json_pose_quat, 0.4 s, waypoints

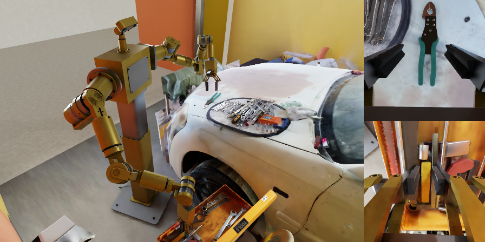R 497 -489 -331, -2 -4 -100, 86 -51 0, 24. L 386 446 28, 18 -33 -93, -92 29 -28, 74. Camera 695 -1069 787, -28 78 -56, 94 34 0
{"right": {"position": [0.497, -0.489, -0.331], "rotation": [0.012, 0.868, 0.496, -0.018], "gripper": 0.024}, "left": {"position": [0.386, 0.446, 0.028], "rotation": [0.022, 0.566, -0.802, 0.188], "gripper": 0.074}}

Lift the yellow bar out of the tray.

{"right": {"position": [0.496, -0.489, -0.335], "rotation": [0.012, 0.869, 0.495, -0.019]}, "left": {"gripper": 0.075}}
